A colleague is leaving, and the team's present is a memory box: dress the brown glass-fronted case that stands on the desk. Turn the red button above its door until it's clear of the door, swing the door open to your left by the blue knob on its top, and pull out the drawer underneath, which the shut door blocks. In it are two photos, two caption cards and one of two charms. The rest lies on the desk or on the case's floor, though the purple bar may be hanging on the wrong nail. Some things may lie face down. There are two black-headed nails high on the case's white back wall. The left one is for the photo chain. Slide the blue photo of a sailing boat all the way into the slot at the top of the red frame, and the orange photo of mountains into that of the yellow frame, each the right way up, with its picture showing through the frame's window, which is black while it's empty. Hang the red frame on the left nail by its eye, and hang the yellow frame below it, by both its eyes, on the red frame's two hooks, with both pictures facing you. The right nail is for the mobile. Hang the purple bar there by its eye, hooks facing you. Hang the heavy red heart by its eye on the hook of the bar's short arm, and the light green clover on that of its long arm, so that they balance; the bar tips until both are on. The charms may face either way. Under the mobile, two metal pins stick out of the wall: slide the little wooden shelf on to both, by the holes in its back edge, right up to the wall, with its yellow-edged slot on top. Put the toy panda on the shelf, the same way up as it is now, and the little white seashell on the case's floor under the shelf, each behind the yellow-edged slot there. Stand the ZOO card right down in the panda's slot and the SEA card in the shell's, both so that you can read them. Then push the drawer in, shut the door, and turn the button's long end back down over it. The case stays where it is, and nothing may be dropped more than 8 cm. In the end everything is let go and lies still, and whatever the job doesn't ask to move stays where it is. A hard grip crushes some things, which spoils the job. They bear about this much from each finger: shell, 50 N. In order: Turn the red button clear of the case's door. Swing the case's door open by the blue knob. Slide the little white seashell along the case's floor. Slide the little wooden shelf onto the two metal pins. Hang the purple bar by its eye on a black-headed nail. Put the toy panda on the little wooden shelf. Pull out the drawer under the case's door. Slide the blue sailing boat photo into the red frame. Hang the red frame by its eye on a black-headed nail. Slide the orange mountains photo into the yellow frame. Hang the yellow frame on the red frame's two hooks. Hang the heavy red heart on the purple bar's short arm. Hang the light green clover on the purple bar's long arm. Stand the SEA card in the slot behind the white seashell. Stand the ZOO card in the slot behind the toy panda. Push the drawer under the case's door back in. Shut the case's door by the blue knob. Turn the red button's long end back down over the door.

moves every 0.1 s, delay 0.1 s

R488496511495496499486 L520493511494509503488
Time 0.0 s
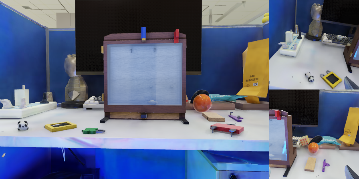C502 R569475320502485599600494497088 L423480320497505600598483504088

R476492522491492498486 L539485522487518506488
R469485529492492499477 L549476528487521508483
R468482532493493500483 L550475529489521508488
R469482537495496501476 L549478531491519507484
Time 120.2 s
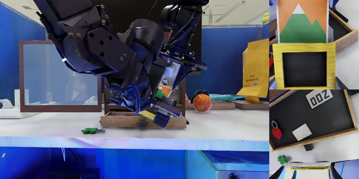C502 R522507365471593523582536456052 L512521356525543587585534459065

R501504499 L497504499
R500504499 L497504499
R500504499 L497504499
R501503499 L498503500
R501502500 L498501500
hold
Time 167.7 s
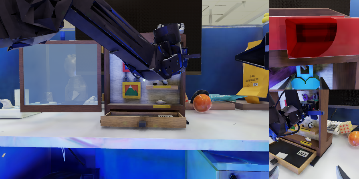C502 R562492342454501589589500546067 L536480404520476595598500479031

L500505500
L500505500
L499506500
L499507501
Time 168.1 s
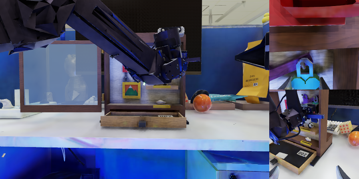C502 R562492342454501589589500546067 L536482404520476595598500479031

L498507501
L499506500
L499505500
L498506500
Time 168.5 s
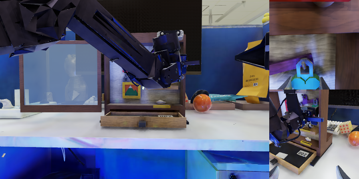C502 R562492342454501589589500546067 L536484404520476595598500479031

L498508500
L498506500
L499503500
hold
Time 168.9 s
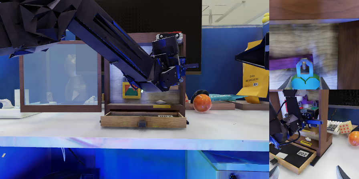C502 R562492342454501589589500546067 L535486405520476595598500479031

hold
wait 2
L500501499500500500515
L500500500499500500515
L500500500499500500510
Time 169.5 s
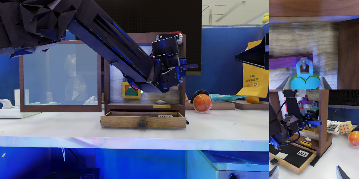C502 R562492342454501589589500546067 L535487404520476595598500479044

hold
hold
hold
hold
hold
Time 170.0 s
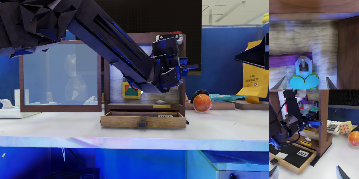C502 R562492342454501589589500546067 L535487404520476595598500479045

hold
L498501490
L497504481
L496503468501501499500
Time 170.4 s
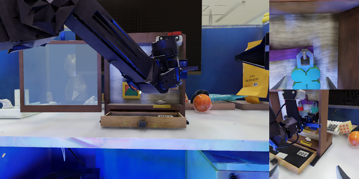C502 R562492342454501589589500546067 L534490402520479596598501480045

L494502460501501498500
L493500475489502497500
L492500492477503497500
L489507498469502498505
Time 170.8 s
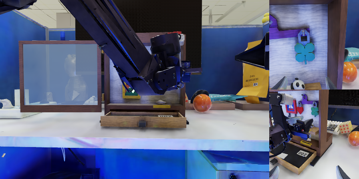C502 R562492342454501589589500546067 L533491391524493597597498476045

L486521497466501500505
L484535490464499503505
L483536485465498503500
L481532481466495503500
